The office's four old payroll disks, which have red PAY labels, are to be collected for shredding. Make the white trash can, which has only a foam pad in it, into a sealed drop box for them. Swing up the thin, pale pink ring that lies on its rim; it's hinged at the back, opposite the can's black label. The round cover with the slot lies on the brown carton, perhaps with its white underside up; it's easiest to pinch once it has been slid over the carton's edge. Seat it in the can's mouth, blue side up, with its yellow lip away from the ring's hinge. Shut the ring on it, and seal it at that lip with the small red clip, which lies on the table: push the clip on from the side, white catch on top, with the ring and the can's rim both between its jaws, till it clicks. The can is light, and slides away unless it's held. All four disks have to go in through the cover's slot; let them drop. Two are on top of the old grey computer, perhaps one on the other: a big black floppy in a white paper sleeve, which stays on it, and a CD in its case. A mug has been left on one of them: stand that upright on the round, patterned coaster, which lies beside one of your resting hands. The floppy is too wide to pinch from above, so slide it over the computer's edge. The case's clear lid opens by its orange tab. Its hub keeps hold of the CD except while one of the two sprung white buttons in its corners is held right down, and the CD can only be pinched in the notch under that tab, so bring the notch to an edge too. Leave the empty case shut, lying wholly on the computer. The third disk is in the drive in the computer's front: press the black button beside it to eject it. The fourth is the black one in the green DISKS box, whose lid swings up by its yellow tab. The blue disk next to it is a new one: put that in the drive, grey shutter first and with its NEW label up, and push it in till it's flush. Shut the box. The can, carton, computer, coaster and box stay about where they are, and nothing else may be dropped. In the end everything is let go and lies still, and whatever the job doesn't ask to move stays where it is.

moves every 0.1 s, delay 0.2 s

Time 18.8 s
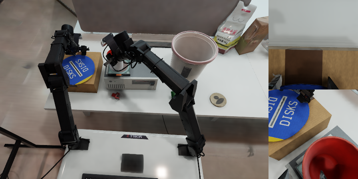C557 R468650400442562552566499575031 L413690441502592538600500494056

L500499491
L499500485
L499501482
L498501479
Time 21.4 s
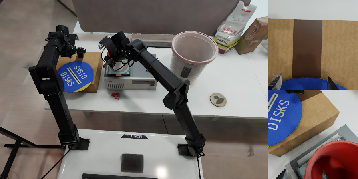C557 R464656401441567545560499580035 L412681429502592540600501494056

R499506500499499499465 L500499503
R499503499499499500479 L500498503
R499504498499499499491 L501499503
R499504498499500499491 L500499502
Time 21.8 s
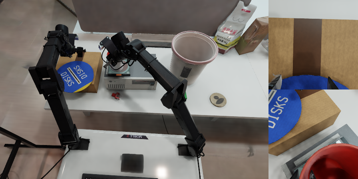C557 R464659402441568544558498581010 L412680428502592539600500494056

R499504498499500499491
R499504498
R499504498
R500504498
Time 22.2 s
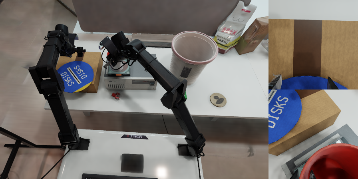C557 R464659402441568544558498581010 L412680429502592539600500494056

R500503498
R500503499
R500503499
R500503499
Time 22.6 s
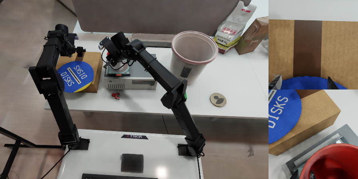C557 R464659402442568544558498581010 L412680429502592539600500494056

R500503499
R500502499
R500502499
R500502499
R500502499
R500502499
R500502499
R503494496 L496494491501498500500
R506486493 L491489483503496501500
R516478485 L481476467506491502500
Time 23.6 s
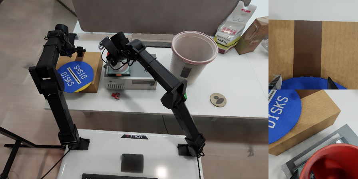C557 R464659402442568544559498581010 L412680428502592539600500494056

R523470481 L474467458510488502500
R535471481502504502492 L468461449512486503500
R543472487505508504493 L466461446513485503500
R552476494508514506493 L466461444512485503500
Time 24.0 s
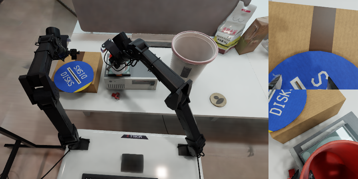C557 R470659394445574538558501582008 L404671415496588547600502505056

R559481501510518506493 L466461444512485503500
R565484503510521505493 L467463444512485503500
R566487503510521505493 L469464445511486503500
R566489501509521504494 L475470452509489502500
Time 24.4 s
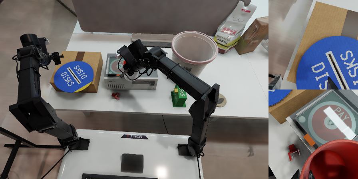C557 R488659385450575542566502575007 L391657396482580557597504524056

R565488502510521504494 L480476458508491501500
R563482505512520505494 L487485470505495500500
R565485505511520504494 L491490480503497500500
R568489506511521502494 L497496491
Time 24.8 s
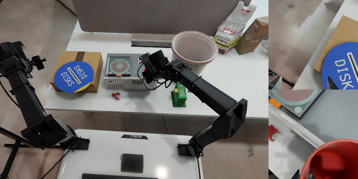C557 R517664379463576554583501555007 L377642374467570564590503544056

R569491507510521501494 L501498497
R570492508510521500494 L502500500
R569488510511520501494
R578495510509522497494
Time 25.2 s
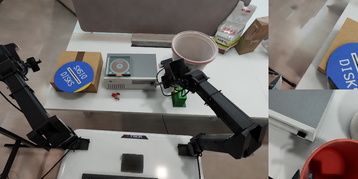C557 R542667376475575562594502535007 L375640371465569564589502546056

R581502508506522494494
R577505507504520495494
R578509506502520495494
R580513505500520493494
